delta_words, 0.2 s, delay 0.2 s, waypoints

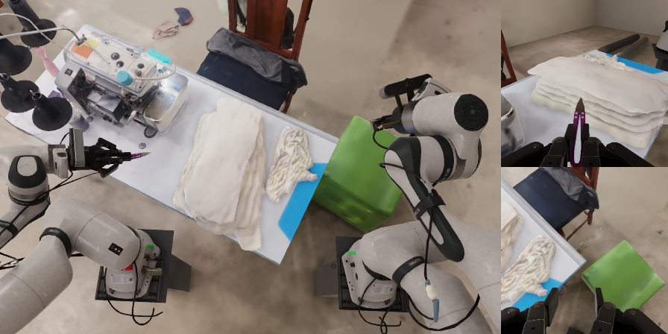R 374 919 479, -11 90 43, 96 -2 29, 45. L -400 1112 448, 87 44 21, 23 0 -97, 14. Camera 1289, 0 94 35, 100 0 0

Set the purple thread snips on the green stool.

R left 143 down 40 near 19 tipnear 3 ccw 30 tipright 2 open 1 L right 148 up 14 away 1 tipnear 1 cw 10 tipleft 2 close 14
